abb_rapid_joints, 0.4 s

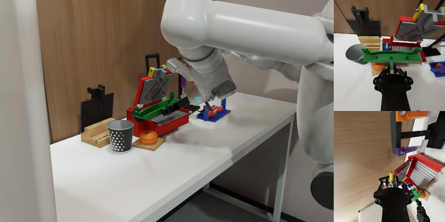R joints 45 23 -41 -100 127 -34 -54, 622 -62 241, 88 26 -39, -41 0 -91, 26. L joints -102 37 129 -116 -122 -24 55, 527 133 113, 84 -3 -55, 1 -100 8, 12. Camera -152 909 467, 62 -71 -32, -75 -66 0
T_ROB_R: MoveAbsJ [45.4,23.4,-41.1,-99.6,126.5,-34.2,-54.2], vmax, fine, tool0;
T_ROB_R: g_MoveTo 25.7;
T_ROB_L: MoveAbsJ [-101.9,37.0,129.5,-115.5,-121.9,-24.3,55.2], vmax, fine, tool0;
T_ROB_L: g_MoveTo 11.9;

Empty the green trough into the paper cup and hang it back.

T_ROB_R: g_MoveTo 26.0;
T_ROB_L: MoveAbsJ [-102.8,39.2,128.6,-113.7,-123.3,-21.2,52.1], vmax, fine, tool0;
T_ROB_L: g_MoveTo 0.0;
